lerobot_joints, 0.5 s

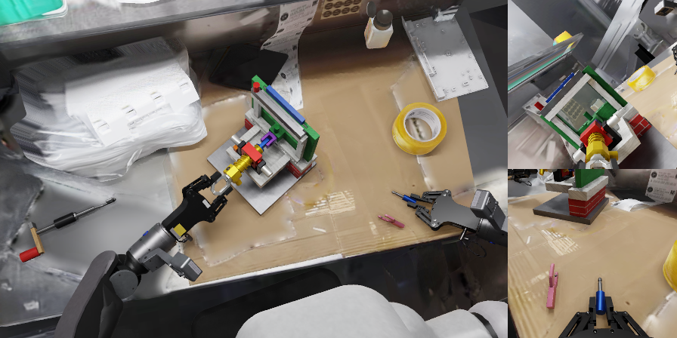R joints -52 63 -2 -79 52 -45 40, 248 -361 11, 68 65 -34, 69 -72 0, 11. L joints -16 46 57 -84 9 -42 2, 396 30 113, 41 -91 2, -65 -31 -70, 32. Camera 108 61 1099, 29 -10 -95, -34 -94 0
{"right_j1.pos": -51.9, "right_j2.pos": 62.8, "right_j3.pos": -2.0, "right_j4.pos": -79.4, "right_j5.pos": 51.9, "right_j6.pos": -45.4, "right_j7.pos": 40.0, "right_grip.pos": 16, "left_j1.pos": -16.3, "left_j2.pos": 45.7, "left_j3.pos": 56.7, "left_j4.pos": -84.1, "left_j5.pos": 8.5, "left_j6.pos": -42.2, "left_j7.pos": 1.7, "left_grip.pos": 45}

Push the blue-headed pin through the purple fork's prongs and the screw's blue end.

{"right_j1.pos": -55.1, "right_j2.pos": 64.3, "right_j3.pos": 0.2, "right_j4.pos": -81.4, "right_j5.pos": 52.7, "right_j6.pos": -45.3, "right_j7.pos": 38.9, "right_grip.pos": 0, "left_j1.pos": -16.3, "left_j2.pos": 45.7, "left_j3.pos": 56.7, "left_j4.pos": -84.1, "left_j5.pos": 8.5, "left_j6.pos": -42.2, "left_j7.pos": 1.7, "left_grip.pos": 0}
